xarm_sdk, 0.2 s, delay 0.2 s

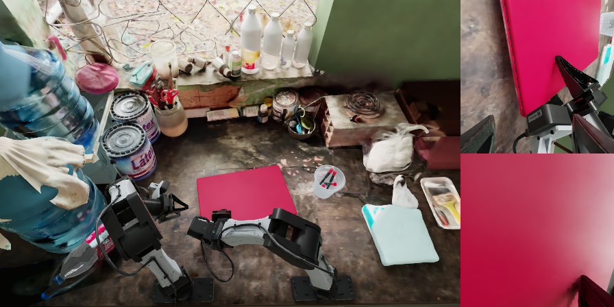R 240 95 31, 66 -6 -75, 75 1 66, 58. L 245 247 111, 13 -78 -61, 10 -61 79, 59. Camera -115 49 984, 57 2 -82, -1 -100 -3
right.set_servo_cartesian([240.1, 95.2, 31.4, 138.6, 3.2, 88.3])
right.set_gripper_position(500)
left.set_servo_cartesian([244.7, 247.3, 111.3, 127.9, 0.0, 9.4])
left.set_gripper_position(508)

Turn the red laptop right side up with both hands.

right.set_servo_cartesian([208.0, 86.8, 28.0, 145.3, 0.8, 85.2])
right.set_gripper_position(476)
left.set_servo_cartesian([245.1, 247.0, 111.8, 127.8, 0.0, 9.5])
left.set_gripper_position(515)
